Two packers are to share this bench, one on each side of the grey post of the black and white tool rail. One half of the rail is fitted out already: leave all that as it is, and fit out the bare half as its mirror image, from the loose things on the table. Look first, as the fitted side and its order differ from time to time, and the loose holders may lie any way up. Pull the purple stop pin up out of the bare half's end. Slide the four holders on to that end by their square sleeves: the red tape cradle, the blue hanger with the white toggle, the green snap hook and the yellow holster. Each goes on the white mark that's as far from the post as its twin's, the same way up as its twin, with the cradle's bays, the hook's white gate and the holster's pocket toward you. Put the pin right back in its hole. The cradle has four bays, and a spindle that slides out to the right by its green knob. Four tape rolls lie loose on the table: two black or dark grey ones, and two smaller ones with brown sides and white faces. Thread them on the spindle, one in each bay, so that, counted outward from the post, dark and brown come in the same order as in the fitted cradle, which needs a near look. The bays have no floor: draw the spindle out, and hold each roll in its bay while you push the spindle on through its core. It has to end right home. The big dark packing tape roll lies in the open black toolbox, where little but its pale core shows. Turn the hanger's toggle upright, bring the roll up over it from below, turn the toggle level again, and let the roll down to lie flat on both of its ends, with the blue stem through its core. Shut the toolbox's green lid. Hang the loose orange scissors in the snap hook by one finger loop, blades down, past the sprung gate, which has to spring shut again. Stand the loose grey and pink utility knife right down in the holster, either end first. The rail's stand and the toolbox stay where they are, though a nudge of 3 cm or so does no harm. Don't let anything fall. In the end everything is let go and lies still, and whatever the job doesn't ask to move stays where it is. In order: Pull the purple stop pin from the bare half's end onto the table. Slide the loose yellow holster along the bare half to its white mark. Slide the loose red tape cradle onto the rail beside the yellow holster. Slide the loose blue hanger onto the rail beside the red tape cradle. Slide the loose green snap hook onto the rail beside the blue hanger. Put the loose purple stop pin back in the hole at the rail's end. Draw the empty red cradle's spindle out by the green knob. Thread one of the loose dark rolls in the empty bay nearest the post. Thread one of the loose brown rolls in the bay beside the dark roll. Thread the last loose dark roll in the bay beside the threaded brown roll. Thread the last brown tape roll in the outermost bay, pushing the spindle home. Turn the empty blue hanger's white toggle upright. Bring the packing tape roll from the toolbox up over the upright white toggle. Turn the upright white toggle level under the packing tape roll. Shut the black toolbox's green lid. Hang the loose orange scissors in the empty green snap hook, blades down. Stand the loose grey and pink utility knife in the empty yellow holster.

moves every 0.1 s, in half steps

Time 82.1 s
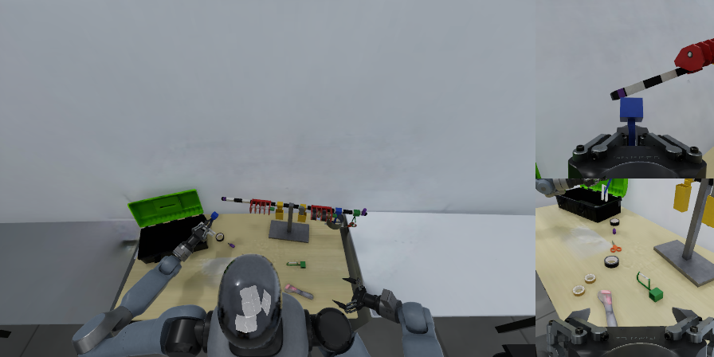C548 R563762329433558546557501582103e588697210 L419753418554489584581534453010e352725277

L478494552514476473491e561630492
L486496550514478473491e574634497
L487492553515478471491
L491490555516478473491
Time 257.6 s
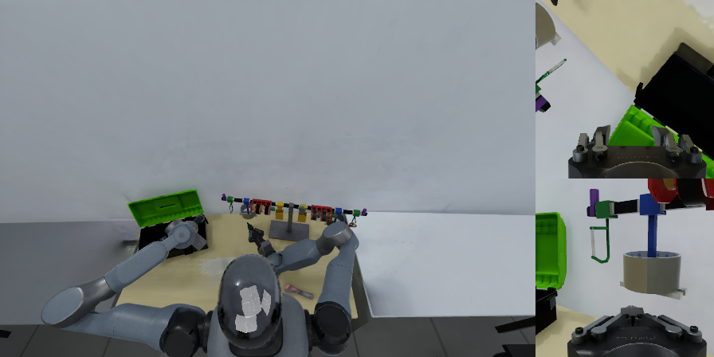C548 R459777421448515584585501553000e569710361 L401742404487574566432542440055e347684292

L434484505498476485500
L443484510500480488500
L445488514501480487500
L437488516499476483500
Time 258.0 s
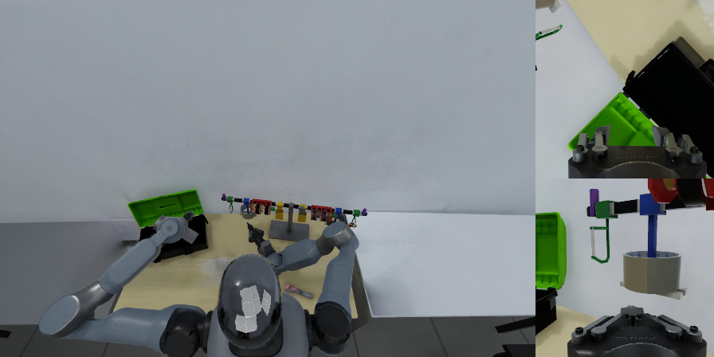C548 R459777421448515584585501553000e569710361 L390740405485576563446547430055e346687288

L442488515499478486500
L443488522501478487500
L438490526499476483500
L445490526499480486500
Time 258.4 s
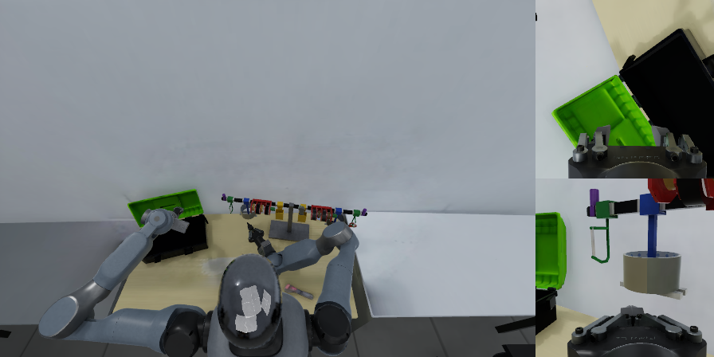C548 R459777421448515584585501553000e569710361 L378738409484579559464551422055e346687288

L447492531501480487500
L445494537500476484500
L448496532498480487500
L448496537498480487500
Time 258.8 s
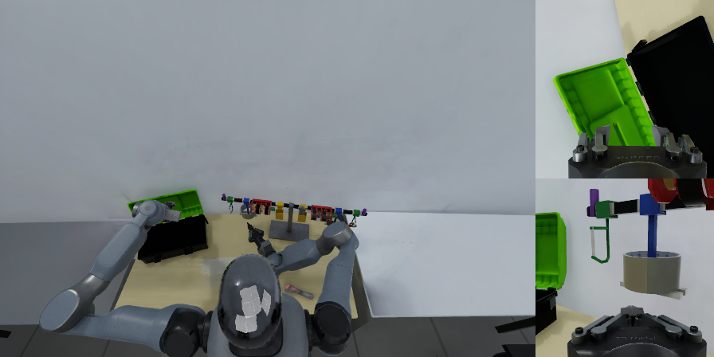C548 R459777421448515584585501553000e569710361 L369738416484581556481554418055e347684291

L447498545499478483500
L449498542499478486500
L450500545498478487500
L453502551499478486500
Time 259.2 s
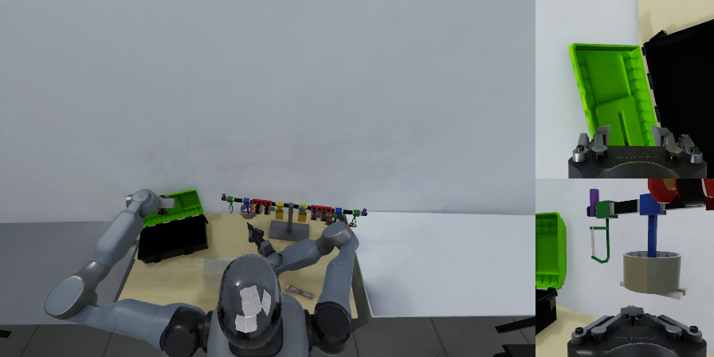C548 R459777421448515584585501553000e569710361 L360738425485583553500554416055e349679298

L451502550499480486500
L467502527498488492500
L474500524499490495500
L481502528500490493500
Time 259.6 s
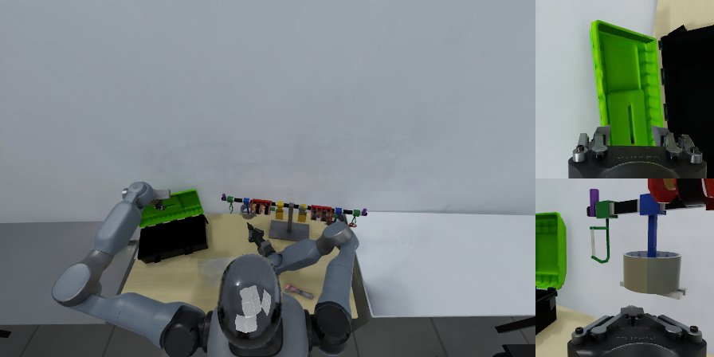C548 R459777421448515584585501553000e569710361 L355738432486585551511552416055e351676305

L478502529501490494500
L481502521500492496500
L485502517500494496500
L489500514500494496500
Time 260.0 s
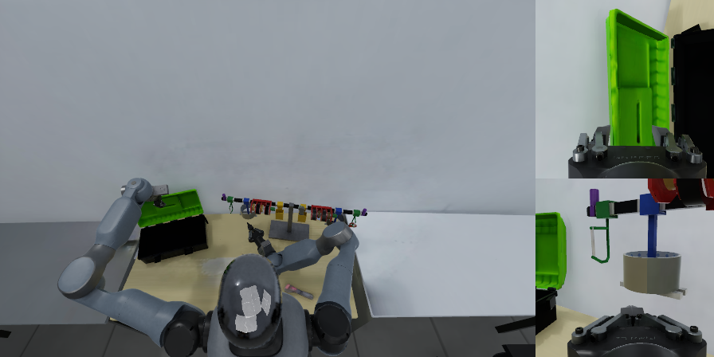C548 R459777421448515584585501553000e569710361 L352739436486585550518552416055e353675309

L490500513e508488514
L493500512499496497500e508488514
L491498511
L491498511499496497500
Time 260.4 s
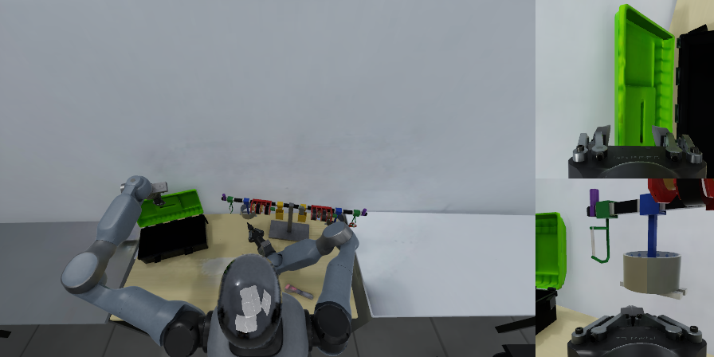C548 R459777421448515584585501553000e569710361 L350739439487586549521551417055e354673312

L493500508
L495500504
hold
hold
